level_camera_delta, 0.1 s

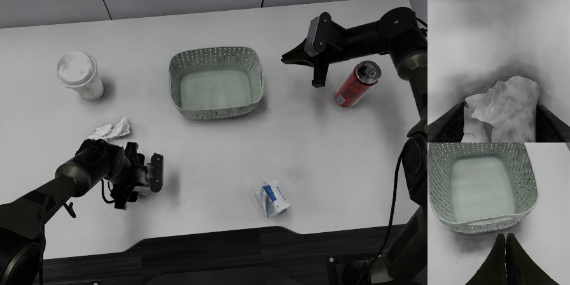R 159 704 378, -75 65 12, 9 -7 99, 0. L -181 846 137, 7 100 -3, -13 -2 -99, 56. Camera 859, 0 96 26, 100 0 0

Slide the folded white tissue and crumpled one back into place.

R500500500 L526495523502493500495
